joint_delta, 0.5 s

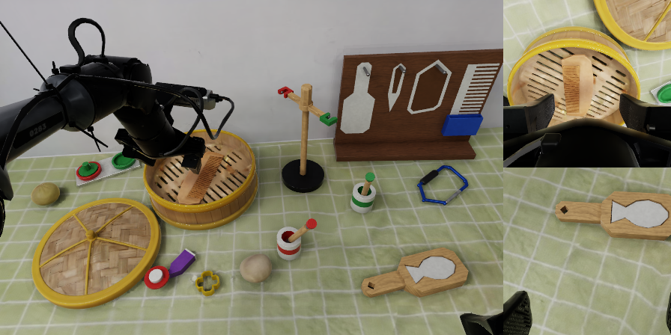R joints 45 40 -30 -21 53 39, 170 -212 170, 55 19 -81, 31 -95 -1, 75. L joints -12 117 -96 0 54 1, 475 180 116, 34 -6 -94, 27 96 3, 79. Camera 18 20 539, 71 4 -70, -1 -100 -7

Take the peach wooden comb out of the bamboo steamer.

R500500500500500500499 L490598376487542505499
